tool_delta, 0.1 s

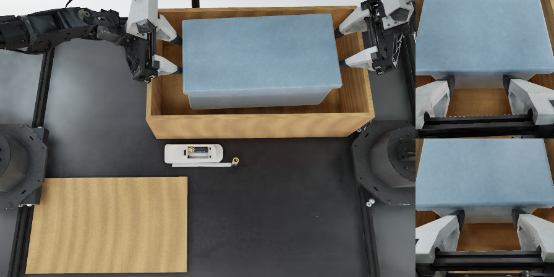R 278 641 386, -78 62 -2, -3 0 100, 63. L -67 645 375, 78 63 4, 4 2 -100, 63. Camera 805, -1 96 28, 100 1 0

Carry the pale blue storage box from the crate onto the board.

R507495503502503501500 L508506499500502499500
